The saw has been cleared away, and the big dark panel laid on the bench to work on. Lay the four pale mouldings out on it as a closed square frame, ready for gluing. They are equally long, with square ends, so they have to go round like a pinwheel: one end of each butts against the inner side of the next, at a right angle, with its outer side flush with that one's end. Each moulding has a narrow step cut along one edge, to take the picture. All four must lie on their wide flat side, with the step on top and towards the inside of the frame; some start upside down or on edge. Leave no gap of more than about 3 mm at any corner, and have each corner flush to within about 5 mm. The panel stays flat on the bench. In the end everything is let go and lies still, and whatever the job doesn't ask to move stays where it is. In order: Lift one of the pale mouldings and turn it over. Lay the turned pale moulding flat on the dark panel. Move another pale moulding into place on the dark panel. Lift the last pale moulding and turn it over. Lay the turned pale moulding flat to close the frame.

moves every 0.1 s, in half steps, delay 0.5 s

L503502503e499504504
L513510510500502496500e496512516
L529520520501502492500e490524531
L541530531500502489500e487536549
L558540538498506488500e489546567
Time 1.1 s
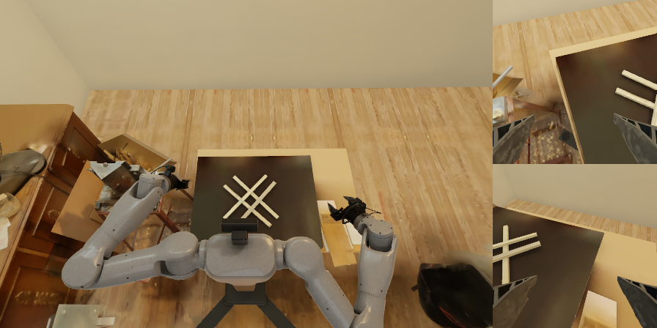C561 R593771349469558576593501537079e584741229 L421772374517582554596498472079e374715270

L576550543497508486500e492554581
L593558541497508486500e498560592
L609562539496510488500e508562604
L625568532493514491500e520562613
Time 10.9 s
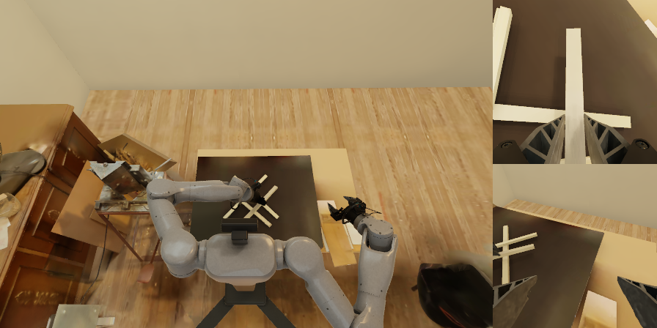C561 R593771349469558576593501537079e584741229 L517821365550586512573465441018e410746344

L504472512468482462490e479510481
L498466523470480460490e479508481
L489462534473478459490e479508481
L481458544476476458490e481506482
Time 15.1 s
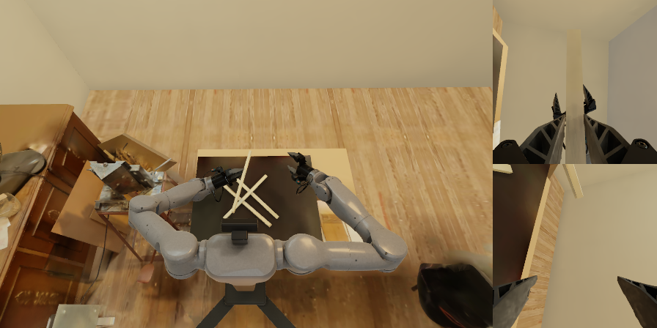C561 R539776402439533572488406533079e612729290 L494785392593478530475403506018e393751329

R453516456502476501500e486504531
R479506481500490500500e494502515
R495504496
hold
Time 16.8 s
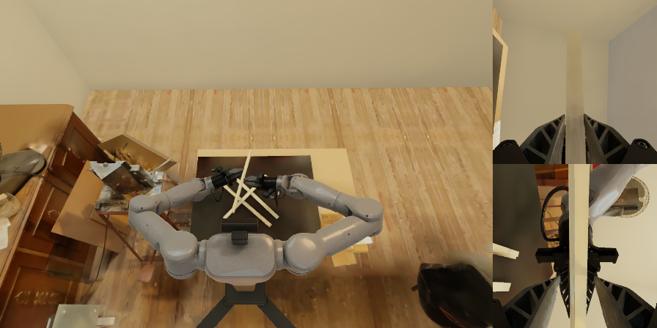C561 R493784379406525523476403507033e605731318 L494785392593478530475403506018e393751329

R492500503
R492500503
R492502503
R494500504
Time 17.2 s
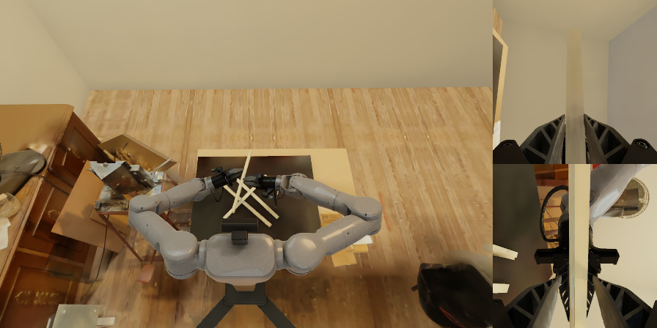C561 R492785379406525523476403506029e604731319 L494785392593478530475403506018e393751329

R499500504500500500473
R501498503500502500473
R501500503500502500483
R501500503500500500483
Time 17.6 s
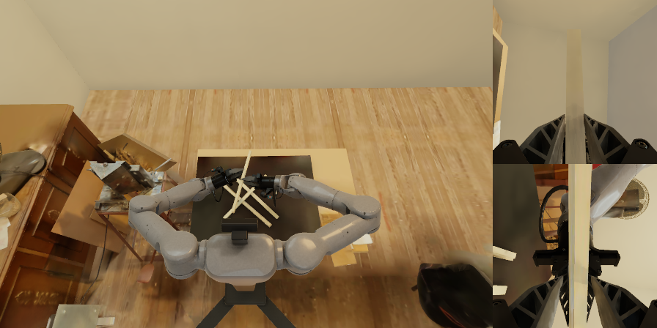C561 R491785379406525522476403506027e603731320 L494785392593478530475403506018e393751329

R502500501500500500483
hold
hold
hold
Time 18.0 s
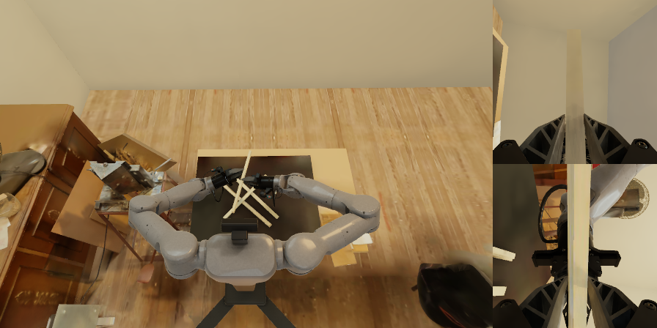C561 R490785380406525523476403506018e603731321 L494785392593478530475403506018e393751329

hold
L500500500500500500514
L500500500500500500510
L500500500500500500508
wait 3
L488502497500500500507
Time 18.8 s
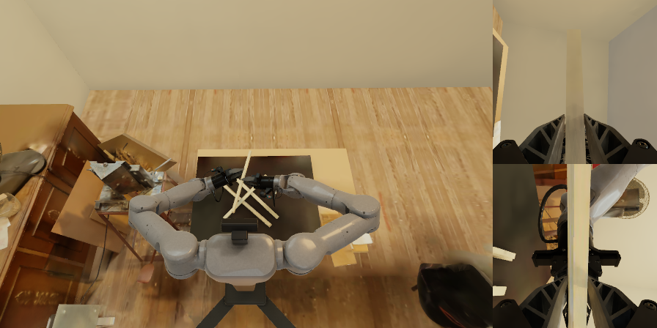C561 R490785380406525523476403506018e603731321 L494785392593478530475403506022e393751329

L477506493500500500507
L469510492
L475510492
L465462491
L454416486
L464432494
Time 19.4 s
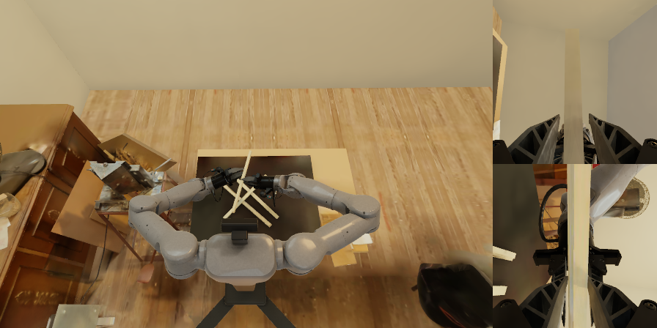C561 R490785380406525523476403506018e603731320 L494785392593478530475403506030e393751328

L486474499
hold
hold
hold
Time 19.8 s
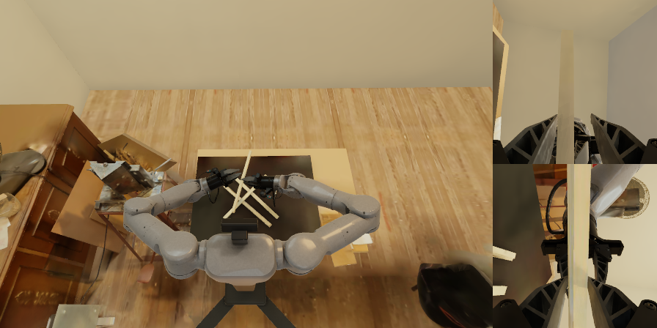C561 R490785380406525523476403506018e603731320 L488781389593478530475403507033e389749325

R502504512499504497490e499500504
R508520540499512491490e492500514
R517542578496522483490e483500528
R528562610491532475490e472500543
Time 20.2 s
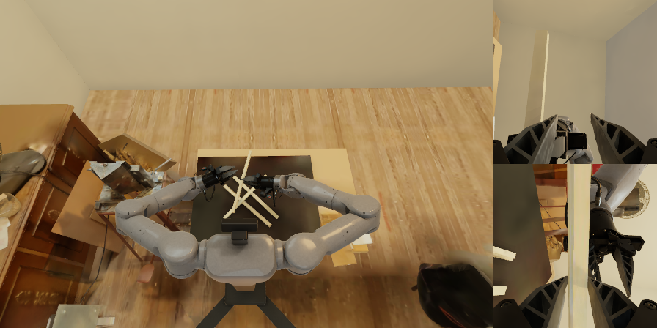C561 R490785380406525523476403506018e603731320 L485775389593478530475403506033e385744321

R542576633486542469490e462500552
R557584645484550464490e453500559
R570588644479556461490e445500564
R580584630470560460490e435498567
R584576608463564462490e427498566
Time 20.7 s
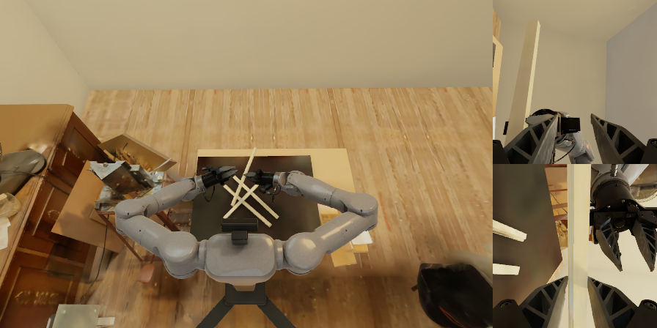C561 R494792391412534533468406513018e601731324 L485775389593478530475403506033e385744321

R577562578459566467490e419496563
R560548545456566474490e415496559
R536534512453564482490e413496552
R509522482451562487490e414496544
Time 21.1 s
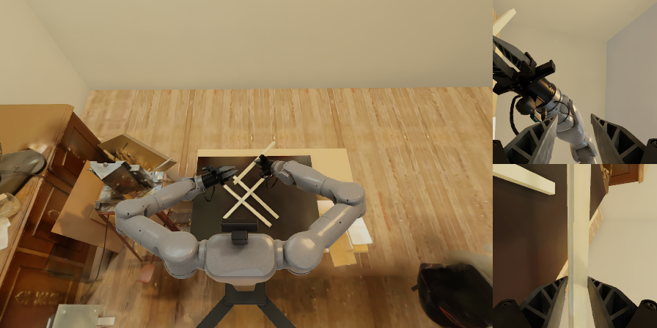C561 R509810420443561555456421542018e592731335 L485775389593478530475403506033e385744321

R480506462453558494490e415496535
R454494452456550502490e422496529
R442484451461542506490e431496522
R440480457467534507490e440496515
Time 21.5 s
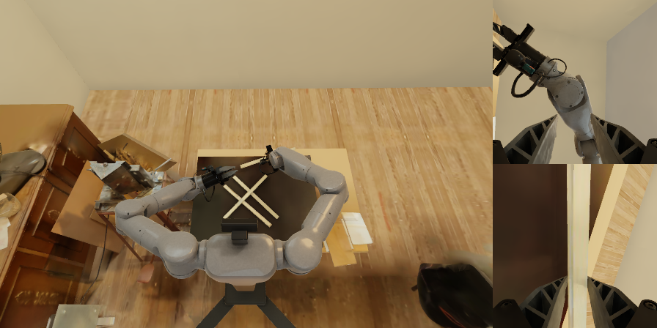C561 R527823432486587548474450583018e577731346 L485775389593478530475403506033e385744321

R446480468476524508490e455496510
R464486483487512506490e472498506
R484494496496504500490e486498503
R496498499
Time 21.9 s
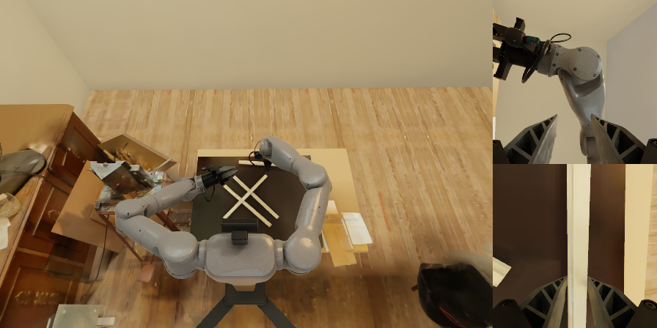C561 R525826424502598520508480598018e563731353 L485775389593478530475403506033e385744321

hold
hold
hold
R499510504
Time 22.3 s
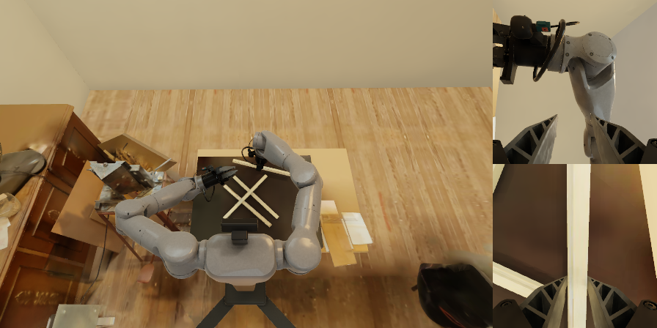C561 R515822417499600501527500596018e555730355 L485775389593478530475403506033e385744321

R497522507
R495530507
R496532505
R497524503
R496524499
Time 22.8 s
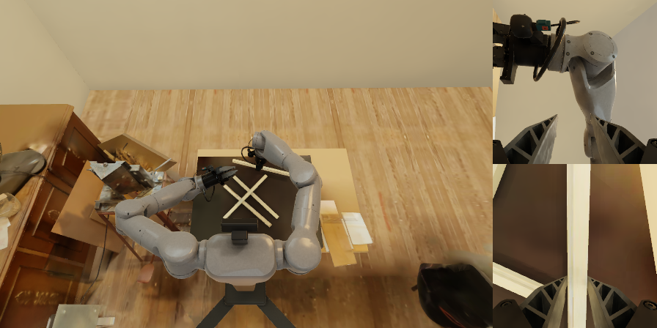C561 R515822417499600501528500596018e554731355 L485775389593478530475403506033e385744321

R496524499
R499520497
R501514498
R500508500
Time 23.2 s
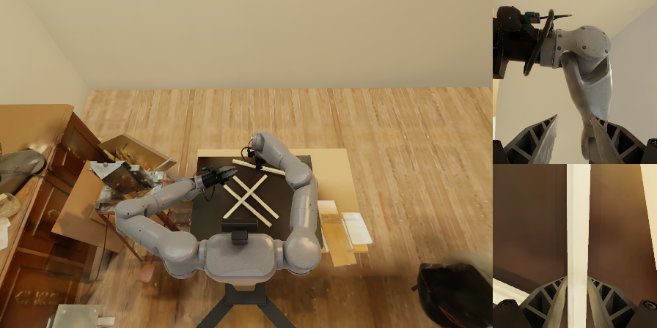C561 R515827419499600501527499596018e550734355 L485775389593478530475403506033e385744321

R500504500
R500504500500500500514
R500504500500500500511
R498488499500498500514
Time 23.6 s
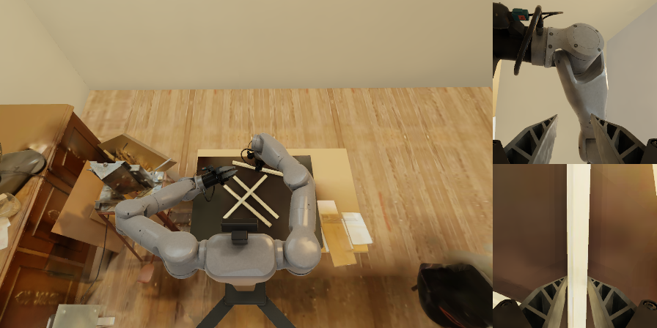C561 R514831418499600500527500596018e549736355 L485775389593478530475403506033e385744321

R498474499500498500505
R502428501
R503392503
R503420510e511440500
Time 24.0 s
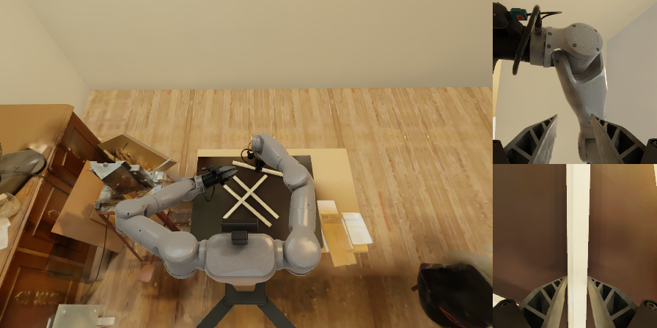C561 R514831419499600501528500596019e549737355 L485775389593478530475403506033e385744321

R503470508e500472500
R506498502
hold
hold
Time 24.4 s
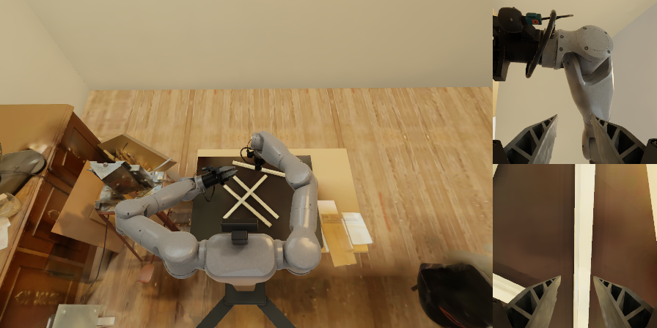C561 R514823417499600499527501596032e551732355 L485775389593478530475403506033e385744321

hold
hold
hold
hold
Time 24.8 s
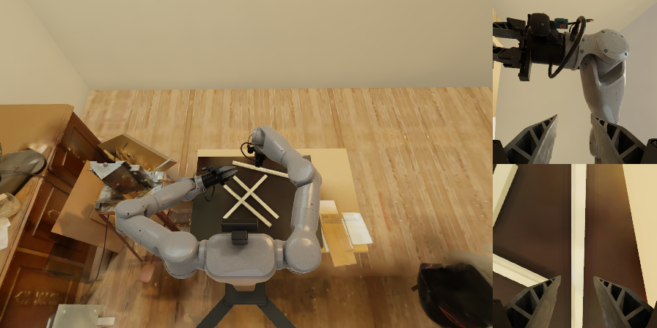C561 R514816418499600500527500596032e552725355 L485775389593478530475403506033e385744321

hold
L500500496503502503500e499496502
L500504485510508513500e497484501
L494510472521516523500e493468502
L483518461529520535500e489454500
L467528457535522542500e487442495
L453534456537526547500e485436490
L437540458539526550500e485436483
L421540465537524549500e486438475
L413540470533522547500e486446471
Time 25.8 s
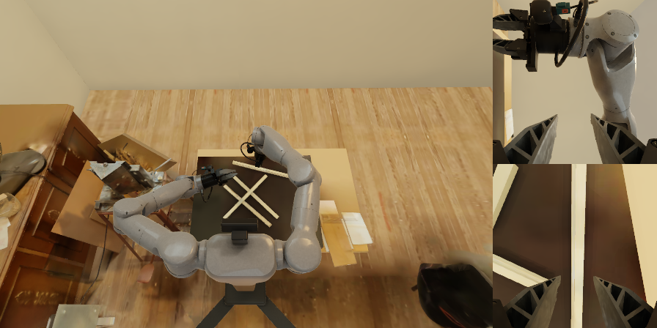C561 R514816418499600500527500596032e552725355 L484778384597488520488401498033e384740321

L413536476529520541500e488454470
L421528482523516535500e489464472
L436520488518512526500e492474477
L462508494509506514500e495486485
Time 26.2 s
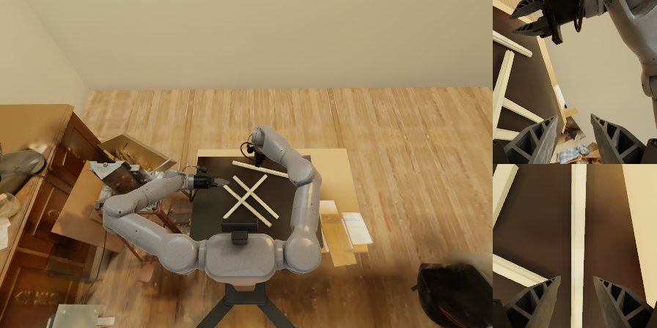C561 R514816418499600500527500596032e552725355 L474787374598519502519406471033e381728319

L486502499e498494495
hold
hold
hold
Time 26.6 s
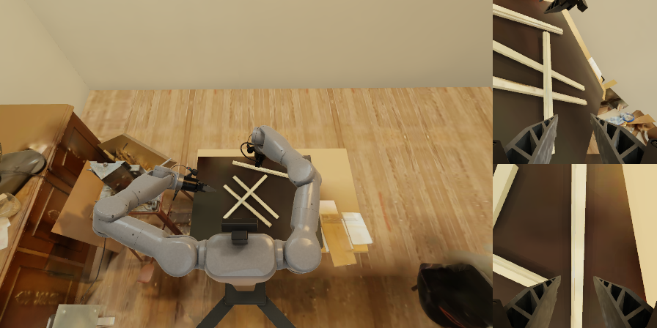C561 R514816418499600500527500596032e552725355 L459794369589545495538420453033e379720314

hold
R496502494501496498500e498500499
R484506481500484494500e496494500
R469508464500470489500e491488501
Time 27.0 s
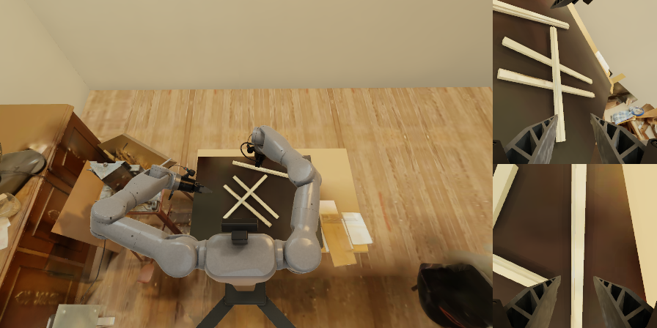C561 R514816418499600500527500596032e552725355 L454796368586551495541425449033e378718312

R455512446501456486500e488482502
R446514429502444484500e487476499
R443514415503434482500e486472499
R446512408505430483500e486470499
R453512400504430484500e486470499
R462512399501432486500e486472497
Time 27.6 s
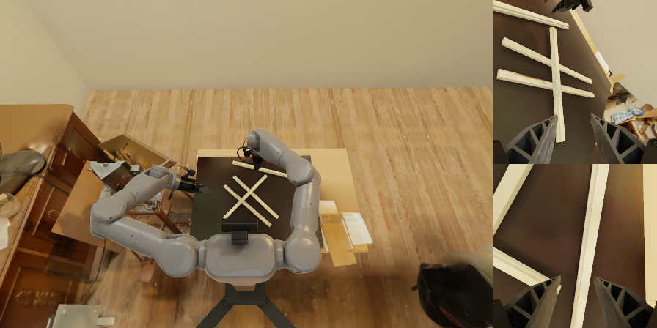C561 R511817414505600502512498599032e551724355 L454796368586551495541425448033e378718312

R471510405501438487500e484476498
R479508417500446489500e486478497
R488504433500460494500e490482498
R493502458500476496500e494490498
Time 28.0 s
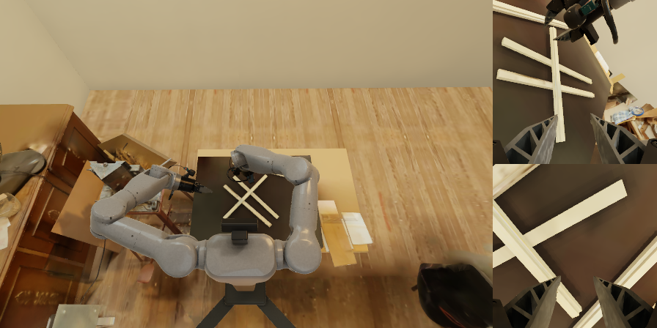C561 R500820398515598510466495594032e548719355 L454796368586551495541425448033e378718312

R498500484499490497500e498496499
R500500496
hold
hold
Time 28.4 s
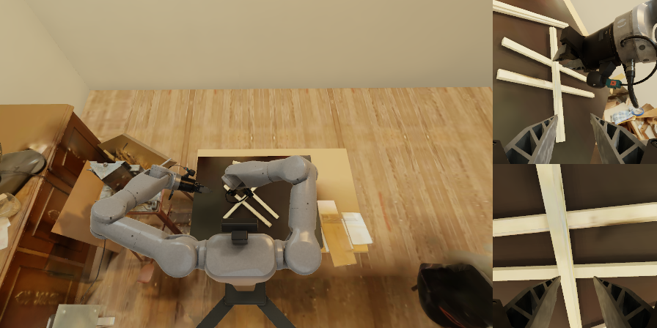C561 R495822380517597518431499573032e545714355 L454796368586551495541425448033e378718312

hold
R503512497
R503524497
R503524497
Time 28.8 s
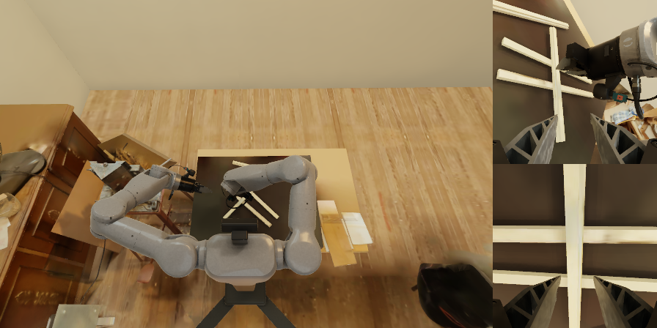C561 R494822377517597519426500567032e545713355 L454796368586551495541425448033e378718312

R501522498
R500524500
R501522498
R501516498
R500508500502500501468
R500504500502500501468
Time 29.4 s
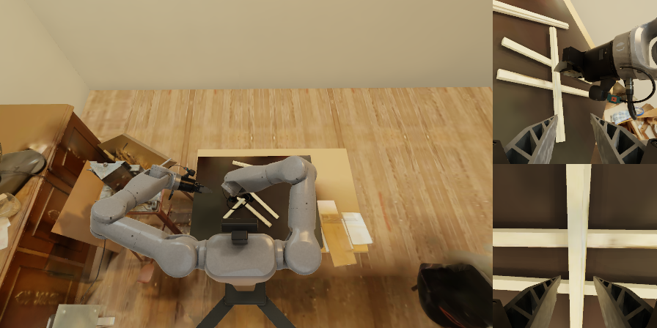C561 R495825377517597519426500567032e544715355 L454796368586551495541425448033e378718312

R501502498500500500481
R500502500500500500484
R500502500500500500484
R500502500500500500484
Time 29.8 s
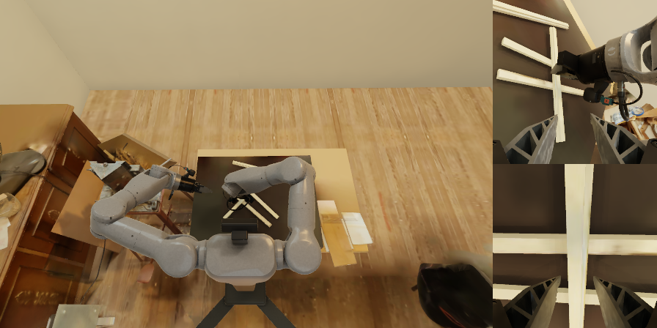C561 R495828377517597519426500567026e544717355 L454796368586551495541425448033e378718312

R500486500
R501470498
R513430499
R526400499
R519428505
R506470507
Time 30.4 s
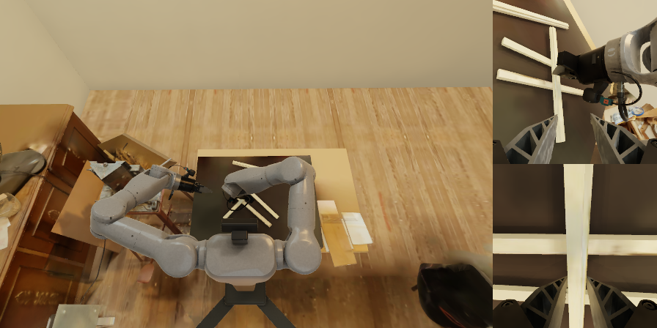C561 R495828377517597519426500567017e544717355 L454796368586551495541425448033e378718312

hold
hold
hold
R515500510503498499490e512498498
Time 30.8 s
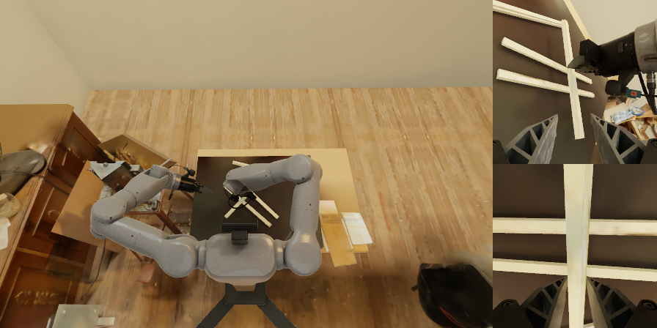C561 R498816376517597519426500567017e548709353 L454796368586551495541425448033e378718312

R557506531508490497490e535490492
R609512550511480494490e566482481
R650518546512472492490e594476468
R668522521507470492490e610478455
R663528480497468497490e615482442
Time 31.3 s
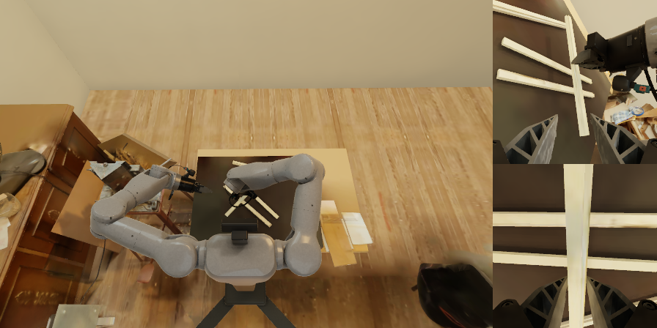C561 R499814377517597520425499567017e551706352 L454796368586551495541425448033e378718312

R640534445488470502490e609490435
R605534423485474505490e594498436
R568530421484480507490e573502445
R535518443489490506490e544504464
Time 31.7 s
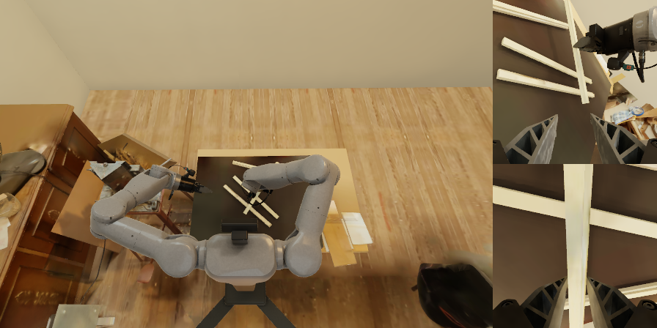C561 R520817385516594530414498551017e563704348 L454796368586551495541425448033e378718312

R514506475e519502484
R502500494
hold
hold
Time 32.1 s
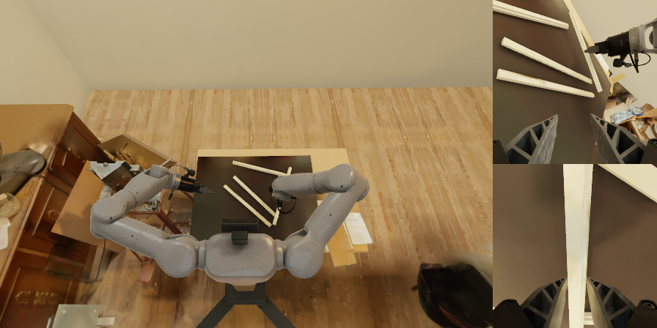C561 R543822376510596528405501532017e582701338 L454796368586551495541425448033e378718312

hold
hold
R502506501
R502512501
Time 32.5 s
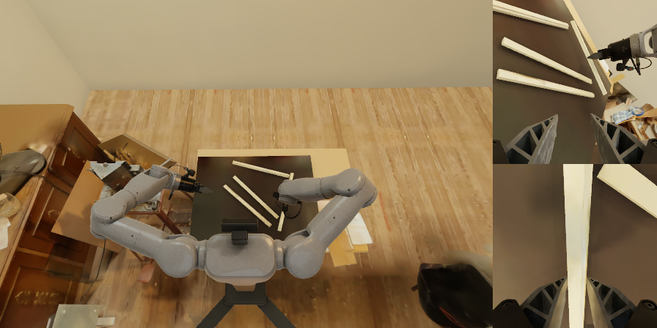C561 R547825369506597523404500527017e587702333 L454796368586551495541425448033e378718312

R503514499
R501514498
R501512498
R501510498
R500508500
R500508500
R500510500
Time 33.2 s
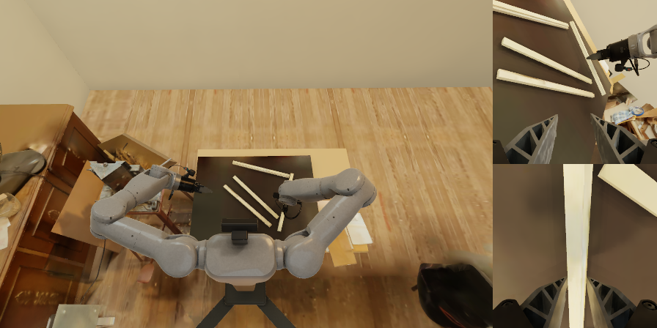C561 R547826369506597524404499528017e587703334 L454796368586551495541425448033e378718312

R500510500
R499508502
R499508502
R497508501
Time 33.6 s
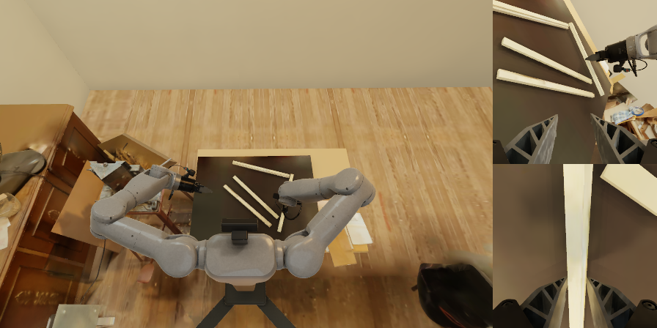C561 R547828369506597524404499528017e587704334 L454796368586551495541425448033e378718312

R497506501
R497504503
R495504502
R493506502
